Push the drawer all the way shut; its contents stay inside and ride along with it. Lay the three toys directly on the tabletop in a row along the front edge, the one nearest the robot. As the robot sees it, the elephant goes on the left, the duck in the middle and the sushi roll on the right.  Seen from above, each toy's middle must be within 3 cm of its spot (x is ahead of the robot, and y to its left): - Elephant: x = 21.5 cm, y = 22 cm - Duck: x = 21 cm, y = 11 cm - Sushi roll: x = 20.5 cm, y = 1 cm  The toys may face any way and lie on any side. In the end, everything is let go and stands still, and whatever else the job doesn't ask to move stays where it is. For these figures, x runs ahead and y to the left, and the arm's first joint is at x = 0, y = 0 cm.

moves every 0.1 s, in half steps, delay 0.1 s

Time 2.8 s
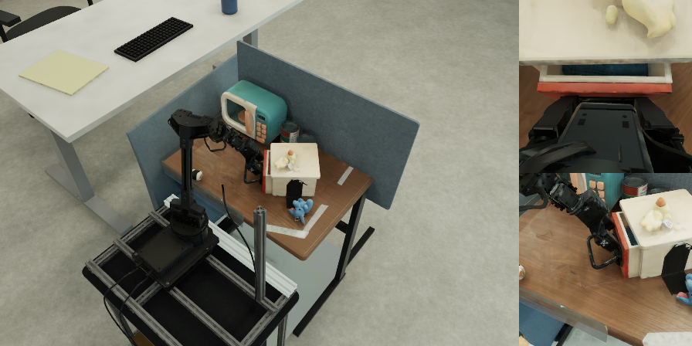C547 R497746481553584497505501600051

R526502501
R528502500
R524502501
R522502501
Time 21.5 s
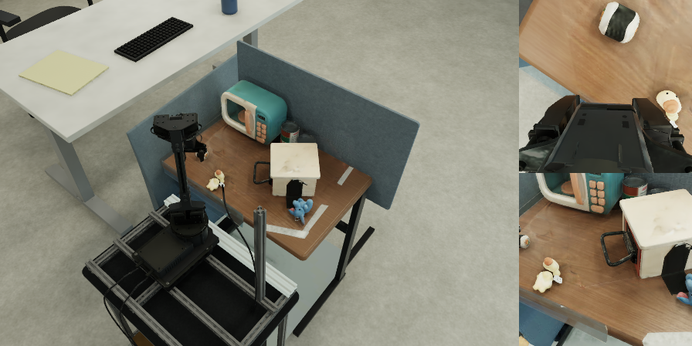C547 R443746490501600497400501500049

R513500523500468500500
R513500521500468500500
R512500519500466500500
R512502519498466500500
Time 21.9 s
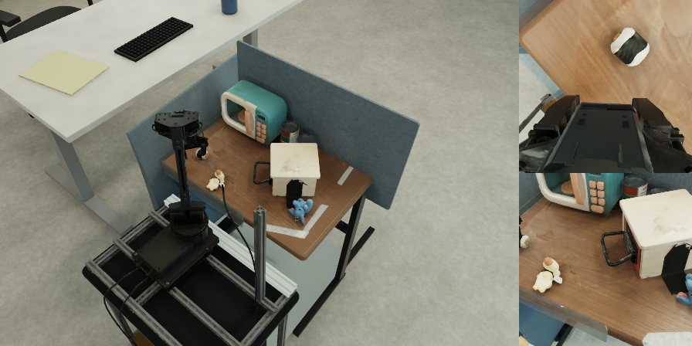C547 R443746495501600498404501472049

R512502519498468500500
R512502519498466500500
R514502516498466500500
R514500518498468500500
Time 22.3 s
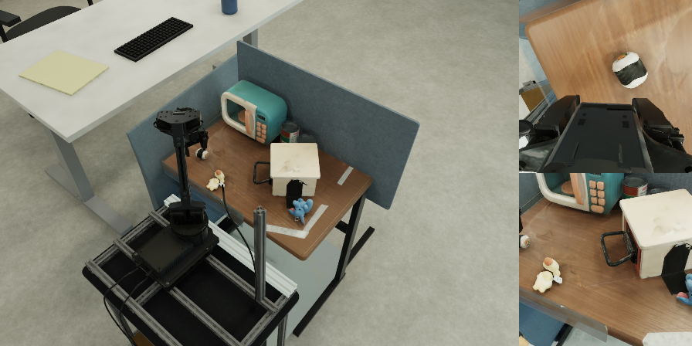C547 R444746500501600500416501445049

R514500516496468499500
R512502517496466501500
R512502515496466501500
R514502514498470500500
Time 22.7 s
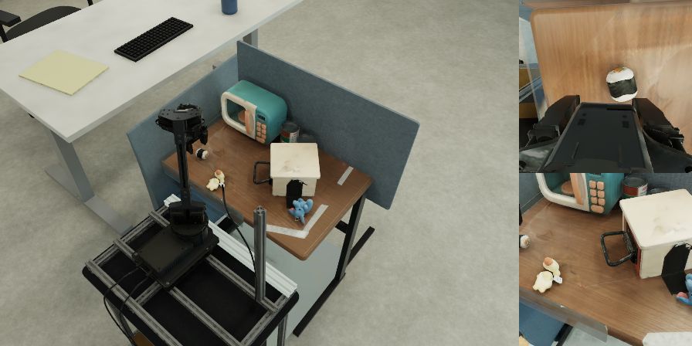C547 R445746504501600500435501424049

R514500512498474500500
R511502509496480501500
R511500509496482501500
R513500508498478500500
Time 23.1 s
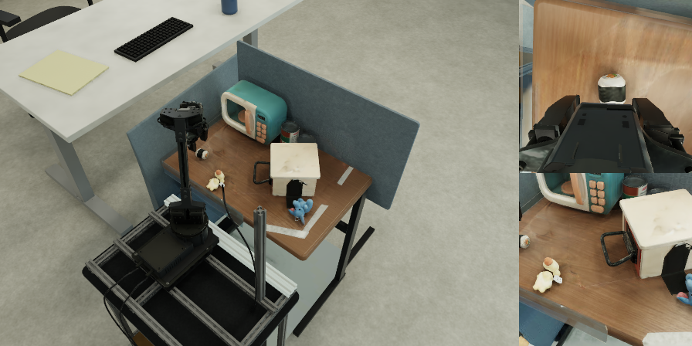C547 R446746508501600500455500411049

R513502508498478498500
R511502505496490501500
R508502499
R510500497
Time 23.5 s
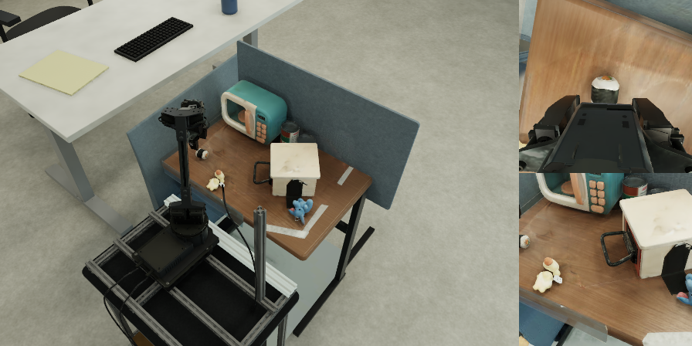C547 R446747510501600500465500406049

R509500495
R507500495
R506500497
R506500497
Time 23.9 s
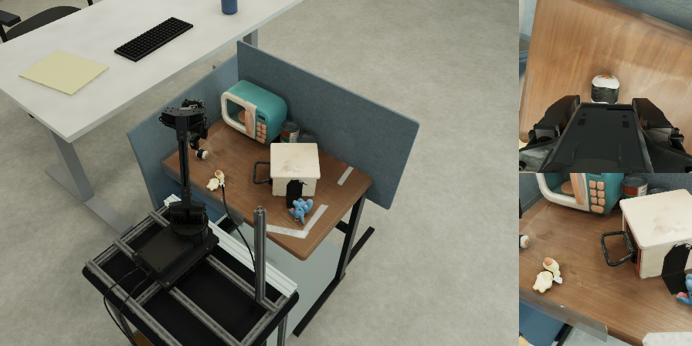C547 R447747510501600499464500407049

R506500497
R504500498
R506500497
R506500497
R504500498
R504500498
R506500497
R506500497
R505516493500508498500
R505532489500514498500
R505546489498510500500
R503556492
R503550496
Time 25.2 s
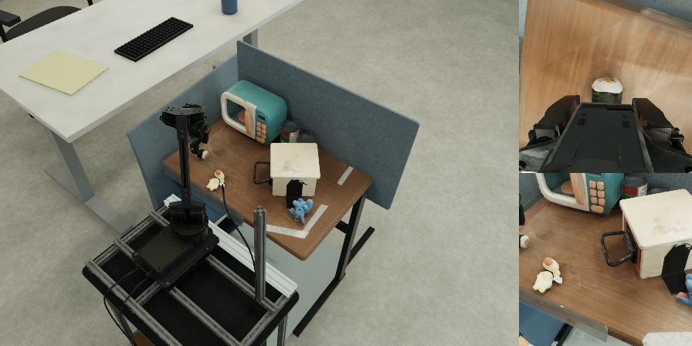C547 R447752509501600499461500408049

R505542493
R505528495
R503518496
R504510498500502500494
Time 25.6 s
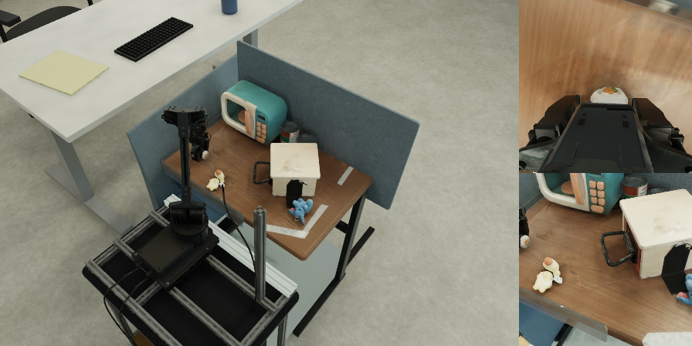C547 R447759509501600498460499408049

R505508495500502500494
R505506495500502500488
R505504495498502500488
R505504495498502500488
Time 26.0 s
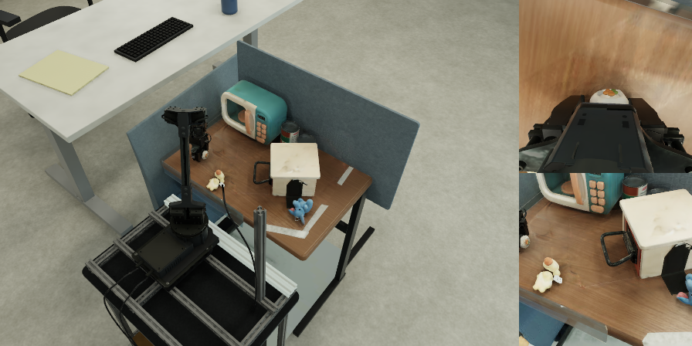C547 R447760509501600499460499408038

R506502497500502500488
R506500497500502498488
R506498497500502498488
R506484497500502500488
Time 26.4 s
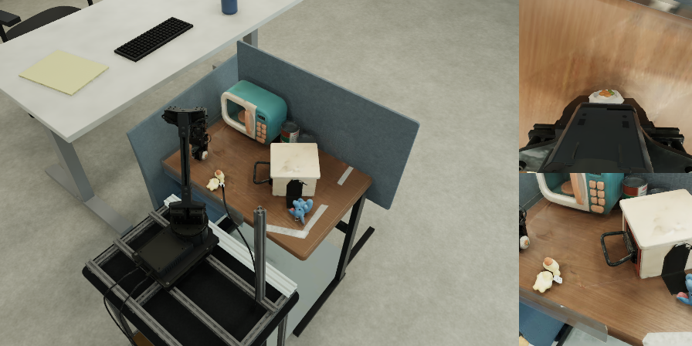C547 R447760509501600499460499408025

R505470495498502500494
R506450499500502500494
R506434499502502500494
R506452503504502499504
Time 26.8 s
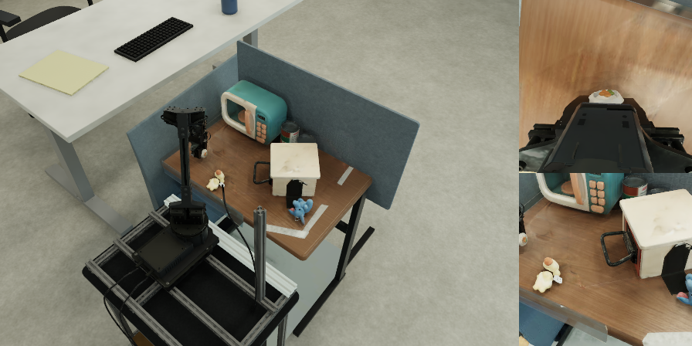C547 R447755507500600496460497408024

R506478503
R506494499
R506494497
R506494497
R506494499
R506494499
R506494497
R506494499
R506494499
R506494499
R506494497
R506494497
R516474484500518498500
R524454471500534498500
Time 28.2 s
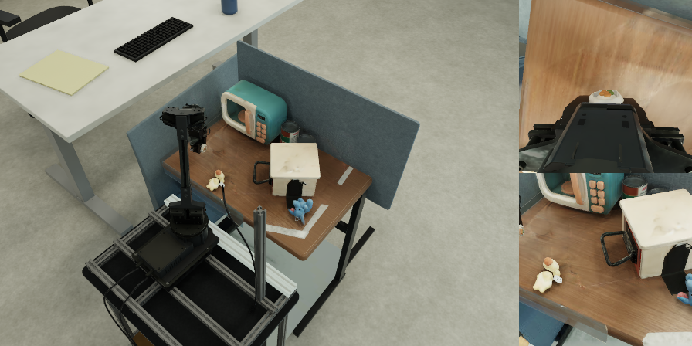C547 R447751508500600498459499409024

R537460455500540498500
R543480444500540498500
R547496440500538498500
R545502440502538498500
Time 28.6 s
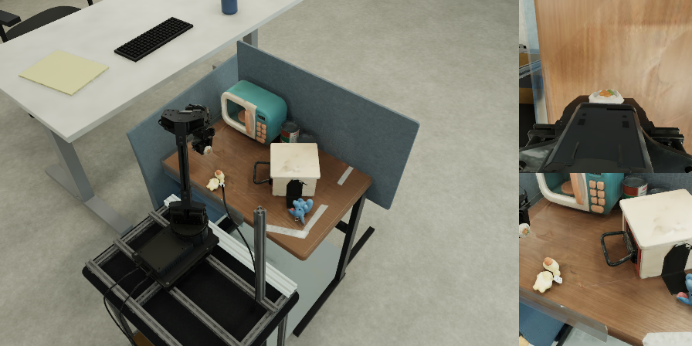C547 R453746499500600496437497422024

R545506440502540498500
R545504440502540498500
R545506440502540498500
R545506440502540498500
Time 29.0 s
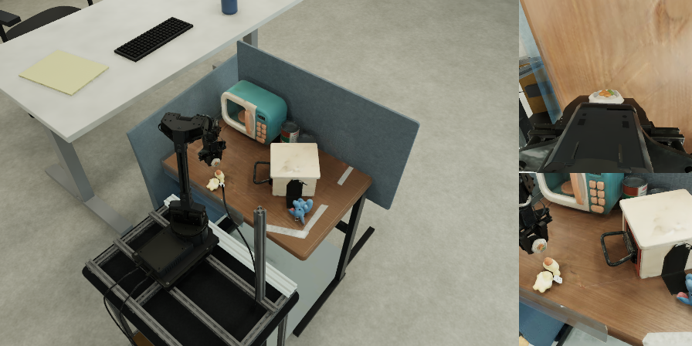C547 R460747487499600496419497442024

R545506440502540498500
R543506440502542498500
R543508440502542498500
R543508440502540498500
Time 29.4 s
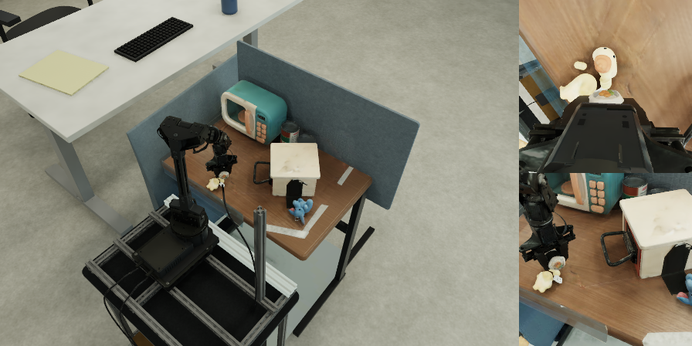C547 R468749475499600496406498466025

R543510442502540498500
R537512447502536498500
R525510462500526500500
R518516471500522500500
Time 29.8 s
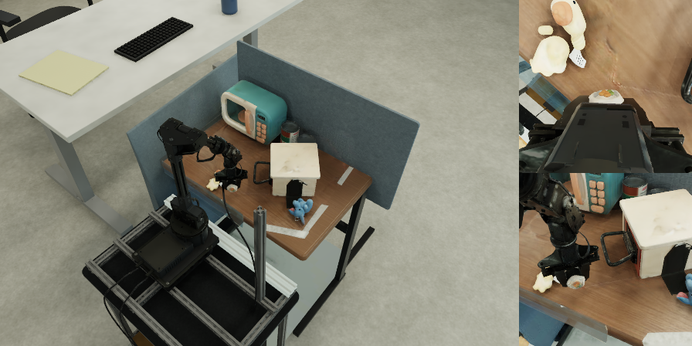C547 R475752464498600497401498489025

R515522478502522498500
R511522476500522498500
R507520479498518500500
R508516483498514500500
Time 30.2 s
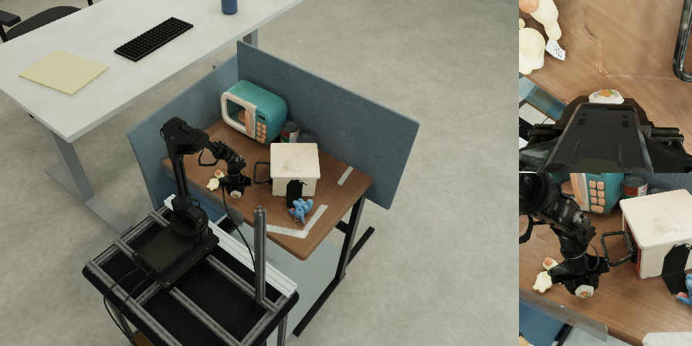C547 R478755461500600499400500502025

R504510487498508500500
R501512492
R501516494
R499518492
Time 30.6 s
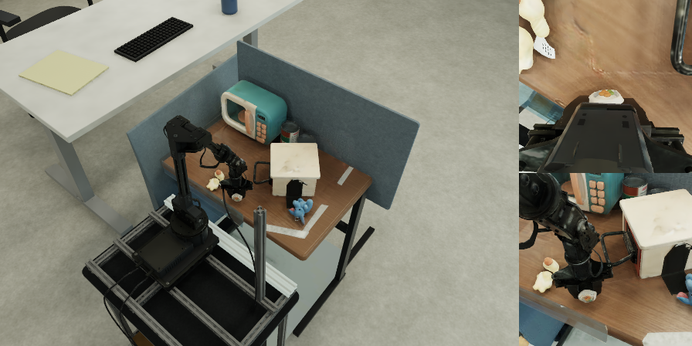C547 R479757460500600499400500505025

R499516492
R499512494
R499508494500504502526
R501504494500504500526
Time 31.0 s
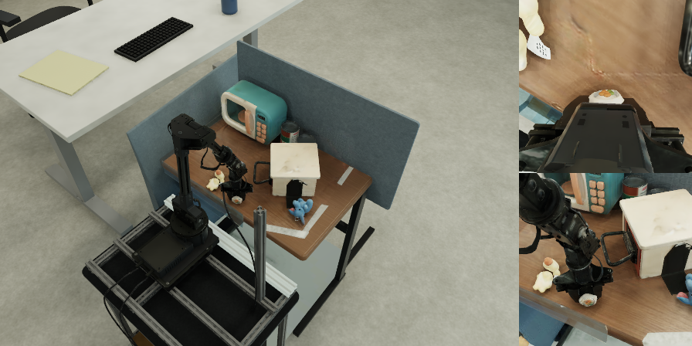C547 R479760460499600498400500506029

R501502494498502500516
R499502494
R499502496
R499502494
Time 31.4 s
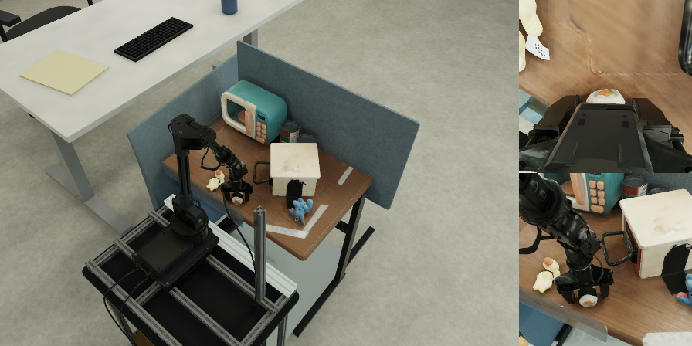C547 R479760460499600498400499506049

R499500496
R501500494
R501500496
R499502496
R499502496
R501500494
R501500494
R499502496
hold
R501500494
R501500494
R499502496
R499502496
R501500496
R510462499
R519424504
R546430496507502495500
R564456484513504494500
R555476475510508499500
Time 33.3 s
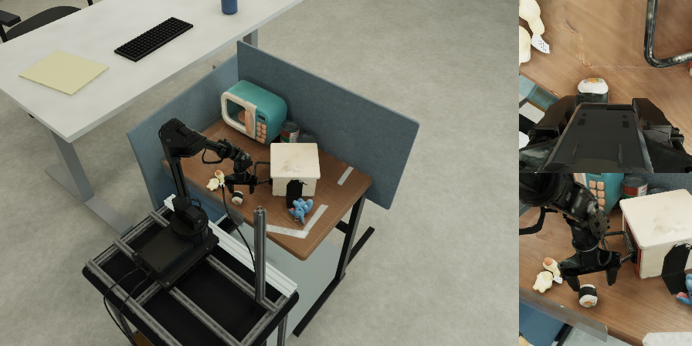C547 R484750459499600499400499504049

R557484472510506499500
R562490468510504499500
R560494466508508499500
R558498464508508501500
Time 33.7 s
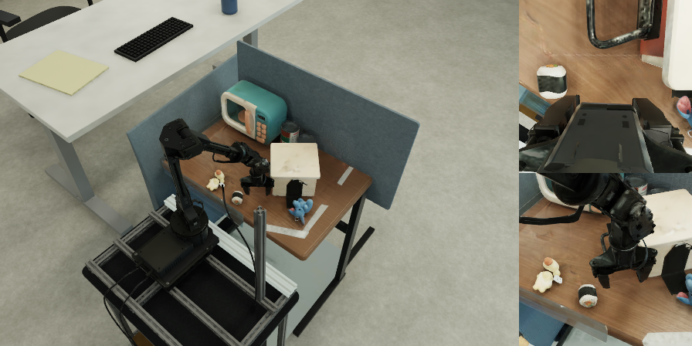C547 R496747455501600507400501506049

R560498464510506501500
R558498464508506501500
R558498464508506501500
R558498466508504501500
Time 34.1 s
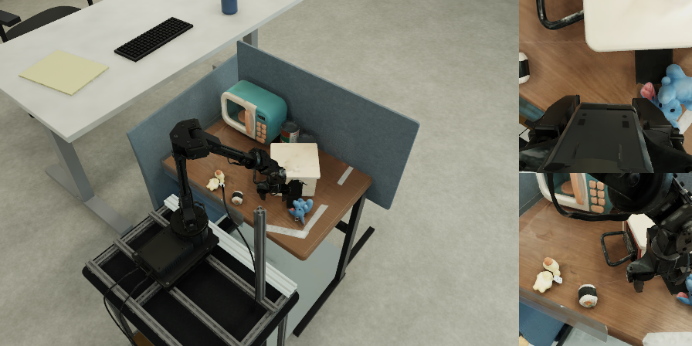C547 R508746449501599514400501507049

R552500467508504503500
R529502478504504503500
R524500481504504501500
R526498483
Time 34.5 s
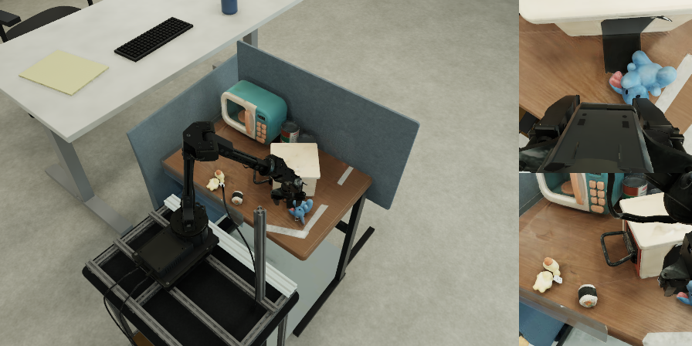C547 R517746445501598519400500508049

R526500481504504501500
R520502483
R516500486502504502500
R513500488504502501500
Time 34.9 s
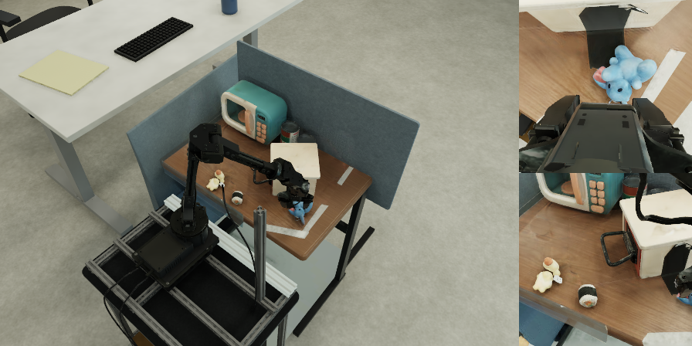C547 R522746442502598522400500509049

R513500490
R513500488
R511500489
R509500491502502502500
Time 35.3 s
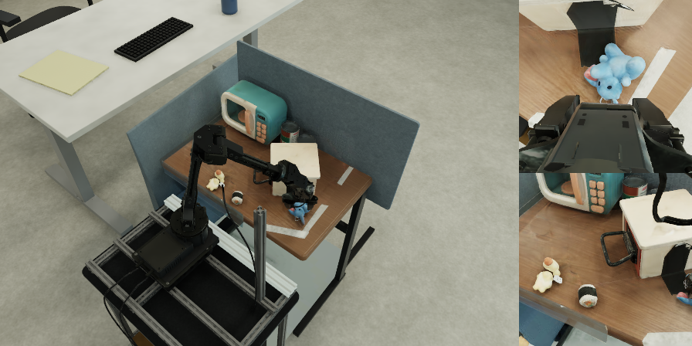C547 R525745441502597523400500509049

R503500492
R499500494
R498500496
R498500496
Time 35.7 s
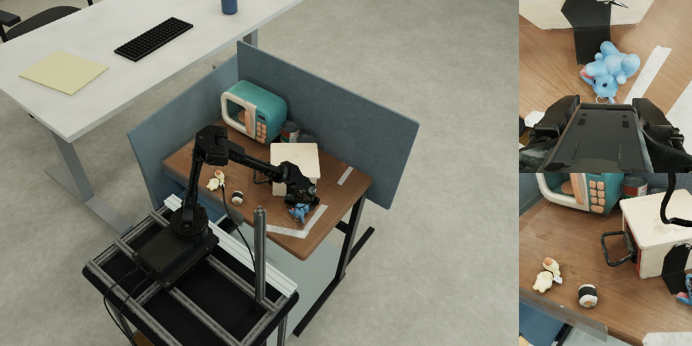C547 R526745441502597524400500509049

R498500496
R498500496
R498500496
R498500496
R498500496
R498500496
R498500496
R498500496
R498500496
R490516503
R483532512
R488548514
R492556515
R494548515
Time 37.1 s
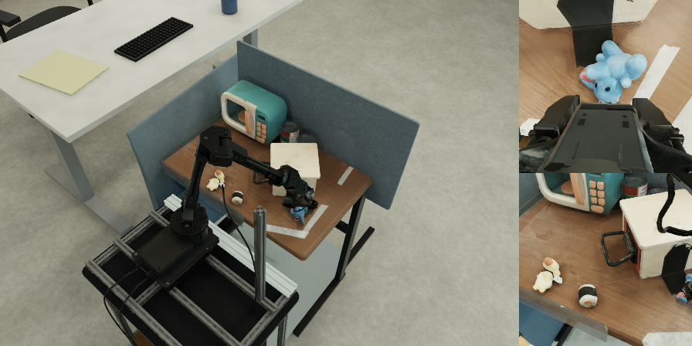C547 R525751442502597525401499511049

R493540511
R495528509
R493520505
R495512505500498500494
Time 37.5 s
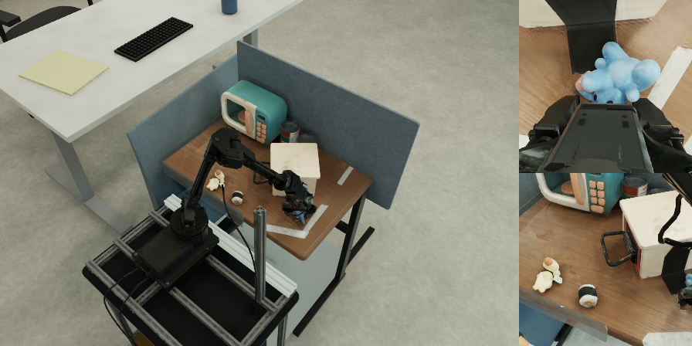C547 R525758444501597525401499511049

R496508502500500500494
R496506502498500500488
R496504502498500500488
R494502503498500502488
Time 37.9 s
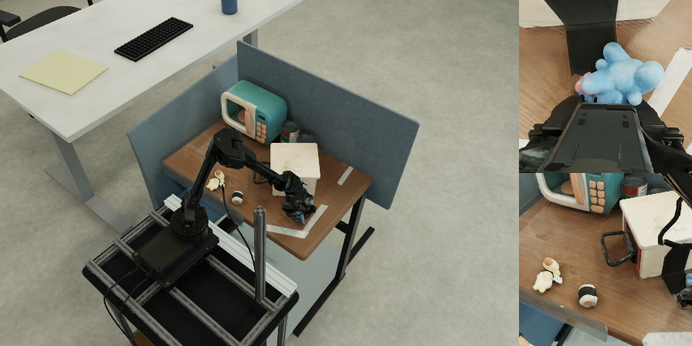C547 R525759444502597525401499510038

R496502501498500502488
R496504501500500502488
R496502501500500500488
R494502499498500502488
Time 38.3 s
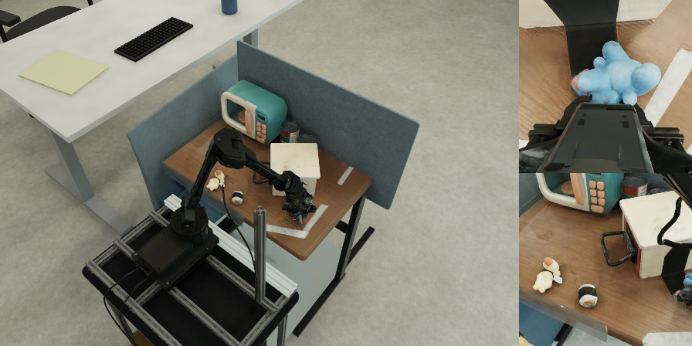C547 R525759444502597525400499510023

R496498501500500502488
R496484497500500502494
R497470490498500500494
R494452485498500500494
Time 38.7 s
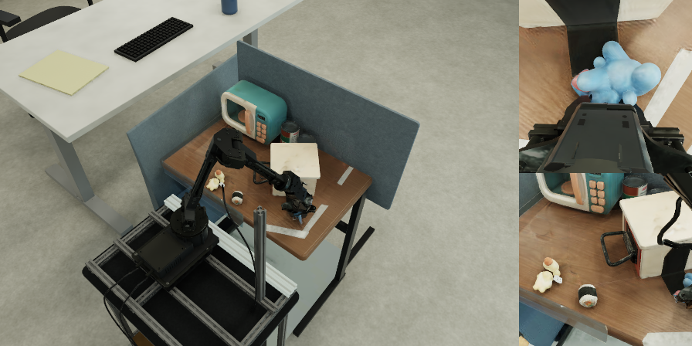C547 R524758444501597525400499509022

R498436484500502498504
R500458488
R501484490
R499494494
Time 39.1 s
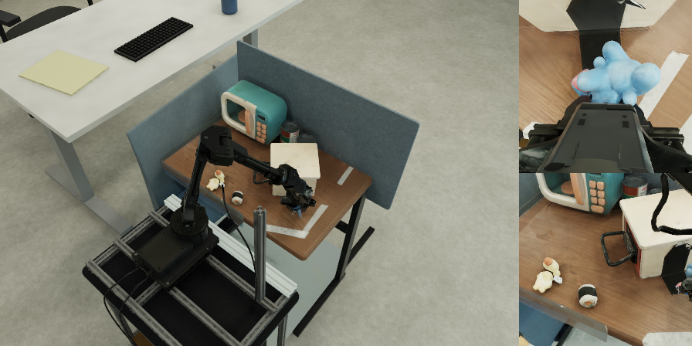C547 R523751443501597525400499508022

R499494494
R499496494
R499494494
R499494494
R499496494
R499496494
R499494494
R499494494
R499496494
R499496494
R497448494
R497402494
R481388510
R457402524
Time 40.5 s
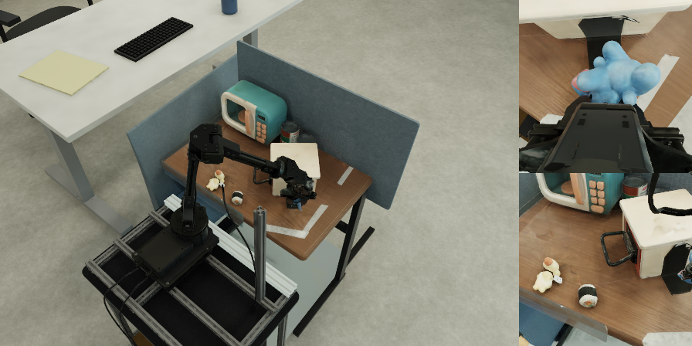C547 R522740443500597525400497509022

R440444532
R430482539
R430498537
R458496522
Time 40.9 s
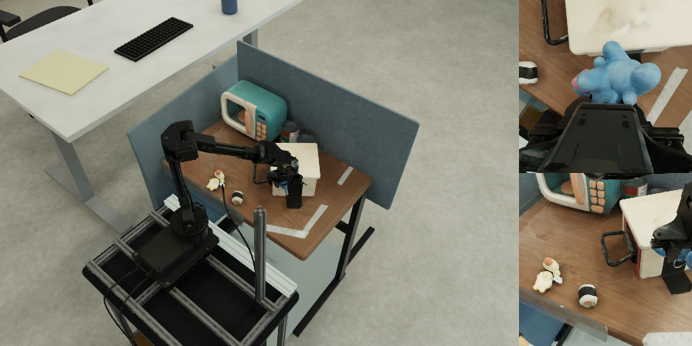C547 R511730449500597525401497510022

R458500522
R445506527
R434506537
R459502523
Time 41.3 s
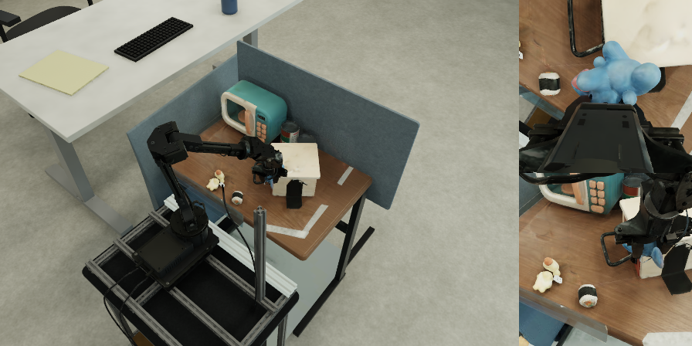C547 R501731455500597524401497511022

R456502522
R445506527
R434506537
R456504522
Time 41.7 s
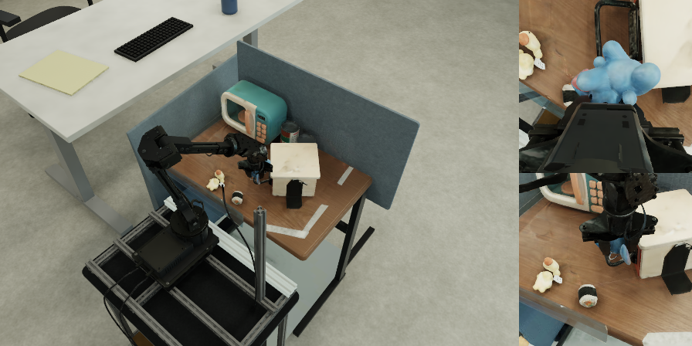C547 R491732461500597524401497511022

R456504522
R447506529
R434506537
R456502522
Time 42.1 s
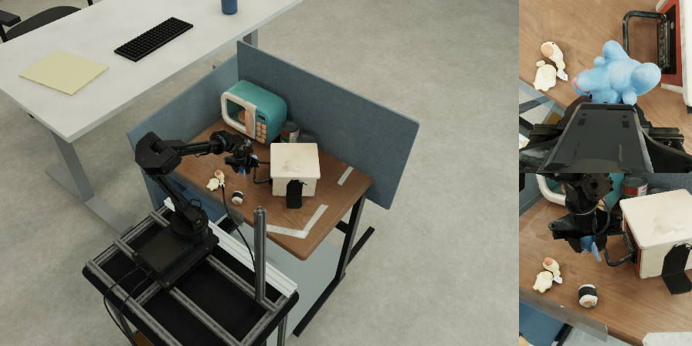C547 R482734466501597523401498512022

R456502522
R447506529
R434508535
R456506522
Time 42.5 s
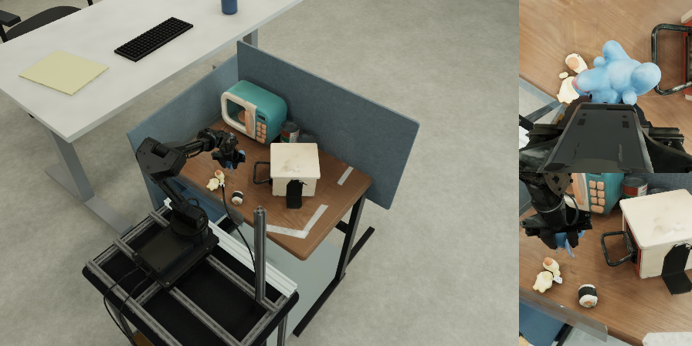C547 R471734473502597523401499512022

R454508522
R445510529
R434512535
R456508522
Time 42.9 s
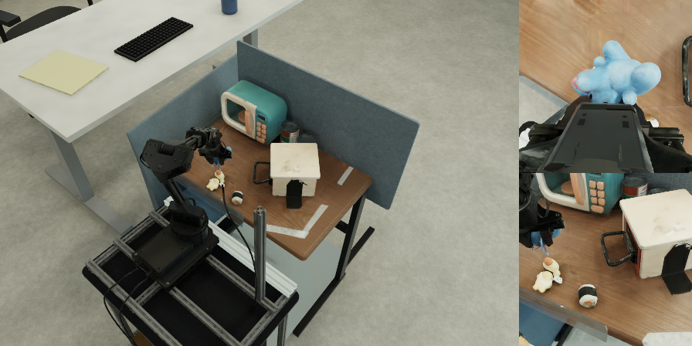C547 R462736477502597523401500512022

R457506524
R446508531
R434510537
R457508526
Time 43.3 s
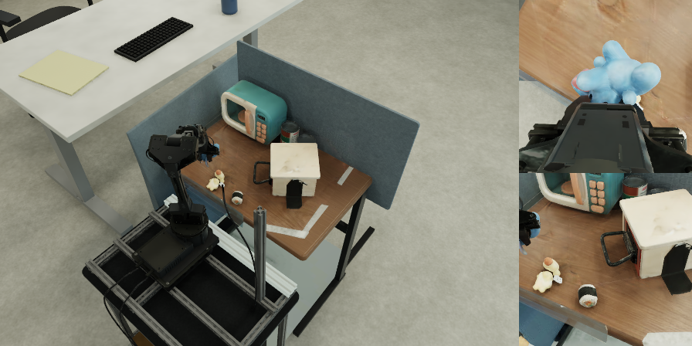C547 R452738483503597522401500512022

R463520523
R457534528
R445544529
R466528517
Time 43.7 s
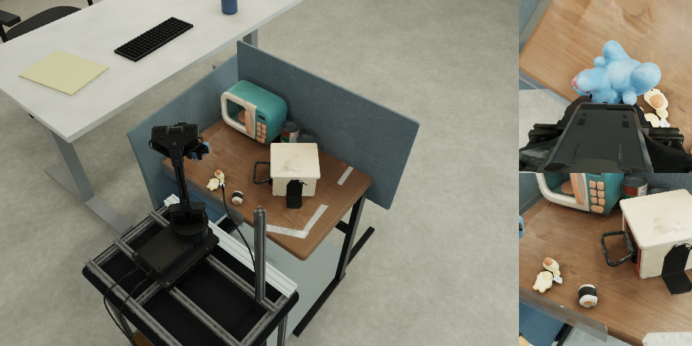C547 R444743488504597523401501512022

R483534506
R491542505
R490544501
R492538499
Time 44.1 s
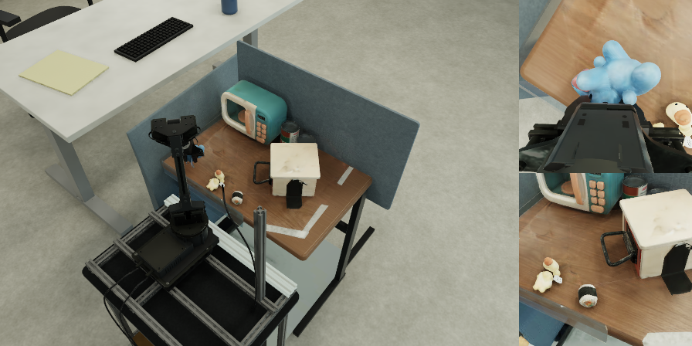C547 R440749492504597524401501511022

R494532497
R496526497
R496518497
R497518494
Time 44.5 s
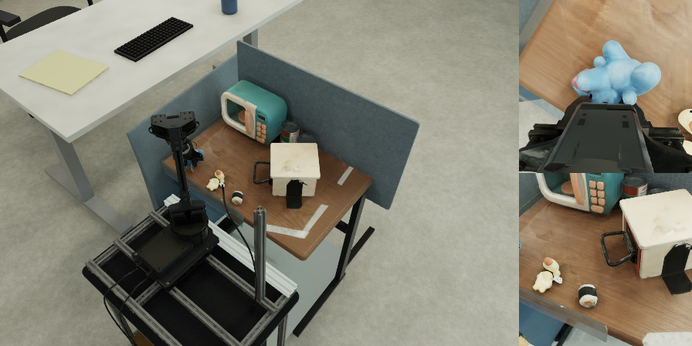C547 R440755492504597524401501511022

R496518497
R498518496
R497518494
R497514494
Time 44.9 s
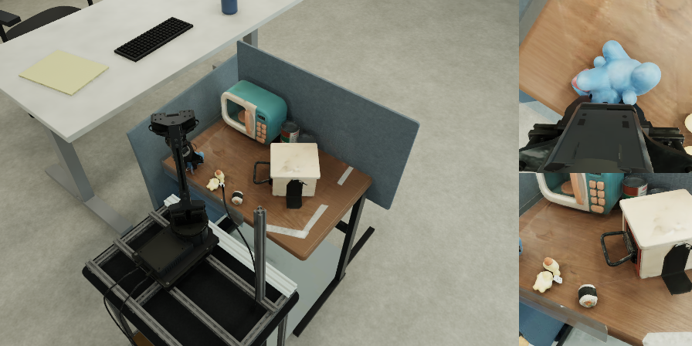C547 R439758493504597524401501511022

R498506496500500502529
R498502496500500502529
R499502496500500500518
R499502496
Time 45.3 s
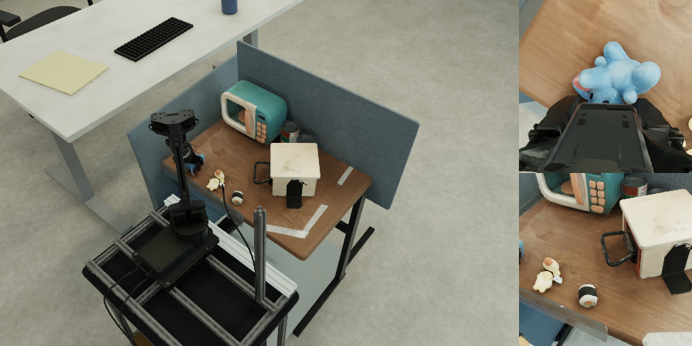C547 R439759492504597524401501511048

R499502494
R499502496
R498502496
R498502496
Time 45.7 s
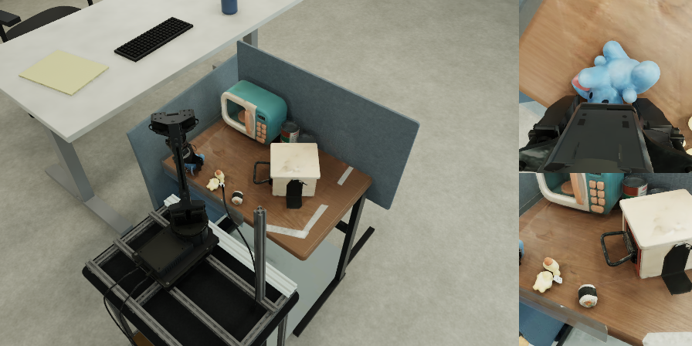C547 R439759492504597524401501511049

R499502496
R498502496
R498502496
R498502496
R498502496
R498502496
R498502496
R499502496
R499502496
R498502496
R498502496
R498502496
hold
R498502496
R499470494
R499436492
R501414504
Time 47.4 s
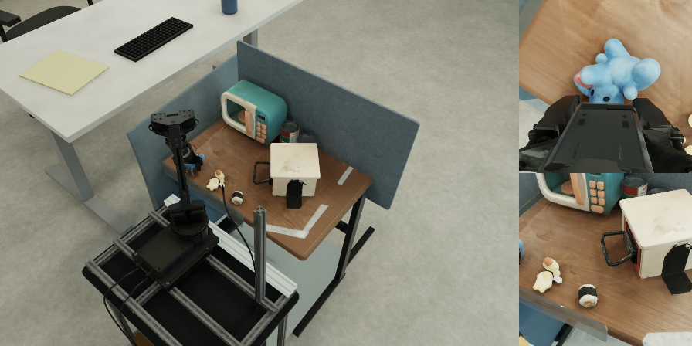C547 R439756491503597523401501511049

R500410514
R499412522
R499414524
R500446516
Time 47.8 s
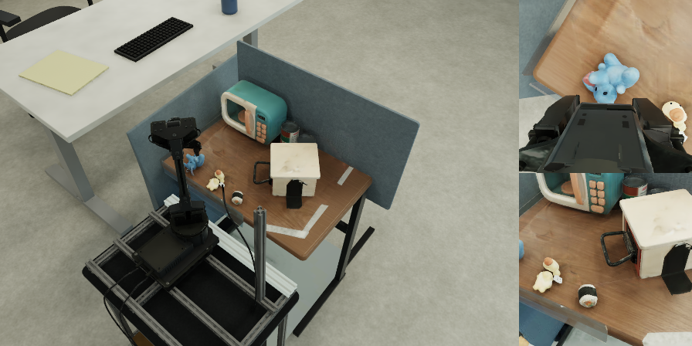C547 R439740493504597522401501511049

R503478506
R502494498
R504496498
R502494498
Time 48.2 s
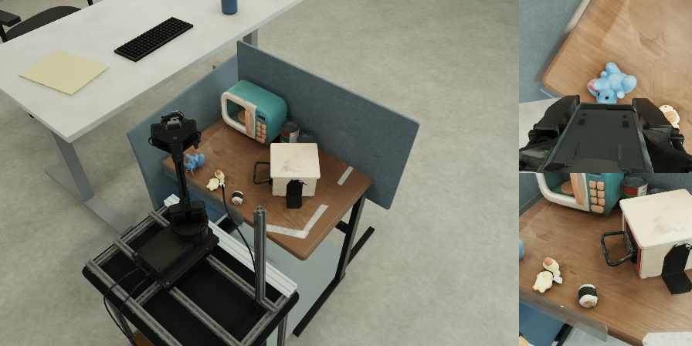C547 R439736495503597524401501510049

R502494498
R502496498
R502496498
R502494498
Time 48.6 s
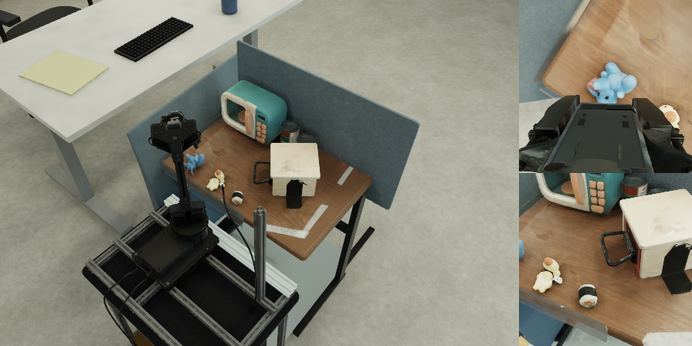C547 R439736495503597524401501510049

R502494500
R504494498
R504494498
R502496498
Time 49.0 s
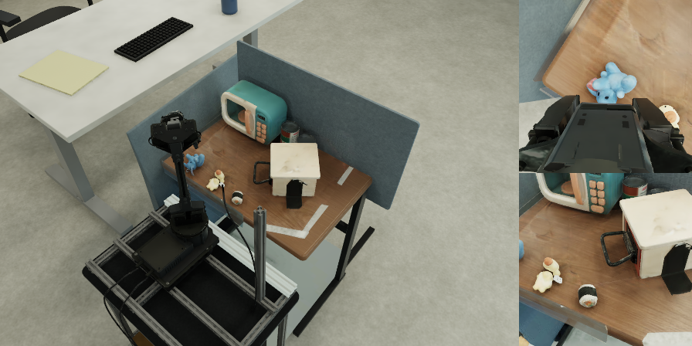C547 R439736495503597524401501510049

R504496498
R502494498
R502494498
